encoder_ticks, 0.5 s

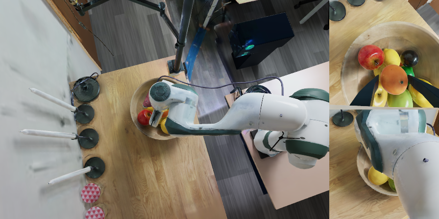R joints -28 16 -5 -102 -1 118 55, 533 -338 115, -1 1 -100, -68 -74 0, 85. Camera 580 -165 1107, -6 -17 -98, -95 32 0
1731,2228,1992,888,2040,3389,2672,85

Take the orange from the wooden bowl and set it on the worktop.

1730,2228,1992,876,2041,3409,2671,80
